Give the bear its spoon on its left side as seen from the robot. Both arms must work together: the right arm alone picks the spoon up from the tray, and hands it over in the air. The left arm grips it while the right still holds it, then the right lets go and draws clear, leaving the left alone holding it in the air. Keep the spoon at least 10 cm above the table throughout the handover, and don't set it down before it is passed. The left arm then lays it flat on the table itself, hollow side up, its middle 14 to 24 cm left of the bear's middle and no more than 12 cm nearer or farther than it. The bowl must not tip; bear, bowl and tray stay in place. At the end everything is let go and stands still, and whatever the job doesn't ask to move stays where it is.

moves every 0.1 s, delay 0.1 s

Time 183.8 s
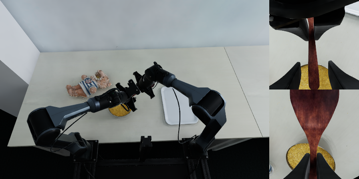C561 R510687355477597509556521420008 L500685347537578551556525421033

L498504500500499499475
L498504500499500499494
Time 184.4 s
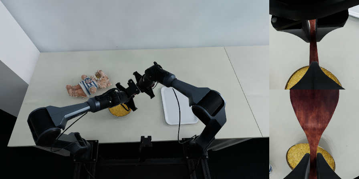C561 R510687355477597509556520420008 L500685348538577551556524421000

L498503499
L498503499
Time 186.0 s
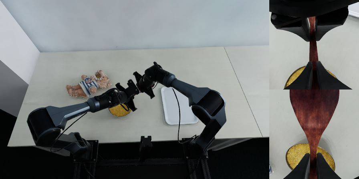C561 R510687355477597509556520420008 L500687347538578550556524421018

L504496502501500499505
L507491504502500497500
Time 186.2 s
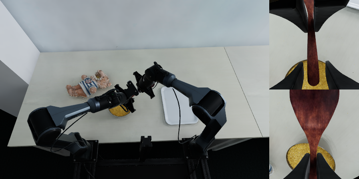C561 R510687355477597509556521420008 L498689346535580549556524421033

L506491504502500497500
L506491504502501497500
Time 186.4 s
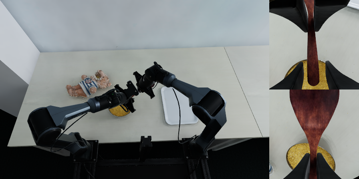C561 R510687355477597509556521420008 L498688346535580549557524421033

L505493503502501497500
L504495502
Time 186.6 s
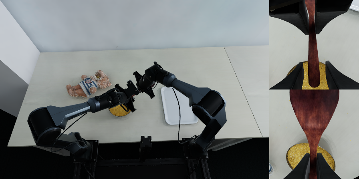C561 R510687355477597509556521420008 L499688347536579550557524421033

L503496501
L502497501
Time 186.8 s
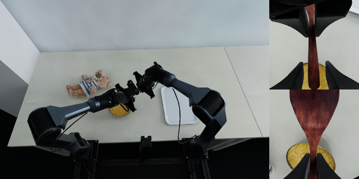C561 R510687355477597509556521420008 L499687347537578550557524421033

L501498501
hold
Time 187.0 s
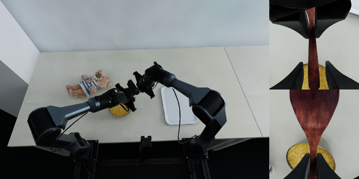C561 R510687355477597509556521420008 L500687347537578550557524421033

hold
hold
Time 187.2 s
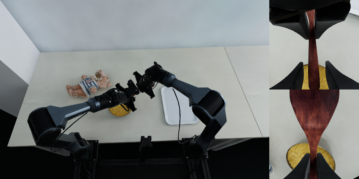C561 R510687355477597509556521420008 L500687347538578550556524421033

hold
L499501500
L499502501
L499503502
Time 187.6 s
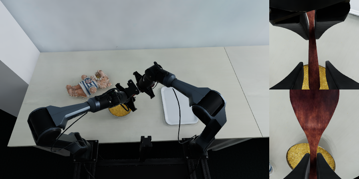C561 R510687355477597509556521420008 L500687348538578550556524421033

L499504501
L499504500
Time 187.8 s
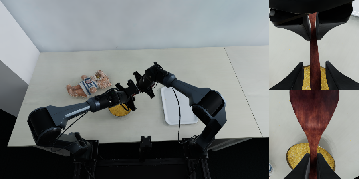C561 R510687355477597509556521420008 L500686348538577551556524421033

L499504499
L499505499499500501467
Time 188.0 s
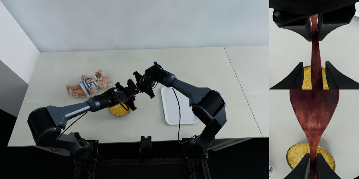C561 R510687355477597509556521420008 L500686349538577551557524421033

L499505499499500501467
L499505499499499501481
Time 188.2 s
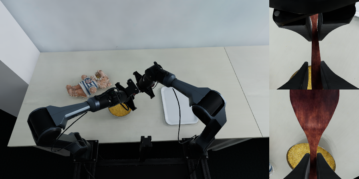C561 R510687355477597509556521420008 L500686348538577551557524421016

L499504499499500501487
L499504499499500501487
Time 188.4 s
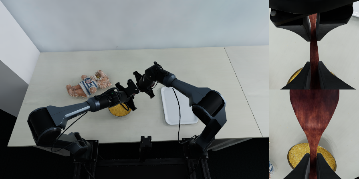C561 R510687355477597509556521420008 L500686348539577551557524421013

L498504499499500501487
L499504499
L499504499
L499503499
L499503499
L499502499
L499502499
L499502499
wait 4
L499500500
L500498499
L500497499
L500496499
L499496500
L499496500
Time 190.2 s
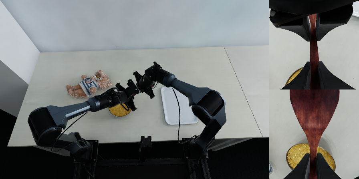C561 R510687355477597509556520420008 L500687348539577551557523421013

L499496500
L499496500
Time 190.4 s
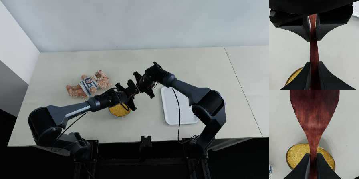C561 R510687355477597509556520420008 L500687348539577550556523421013

L499496500
L500496501
L500496501
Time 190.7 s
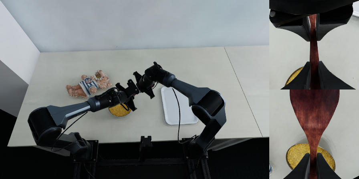C561 R510687355477597509556520420008 L500687348538577550556523421013

L500496501
L501497501
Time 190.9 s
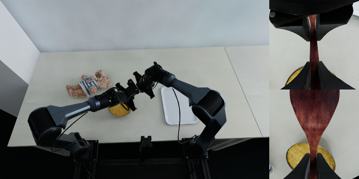C561 R510687355477597509556520420008 L500687348538578550556524421013

L501497501
L500498501
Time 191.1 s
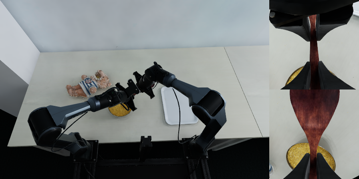C561 R510687355477597509556520420008 L500686348538578550556524421013

hold
R500501501500500500540
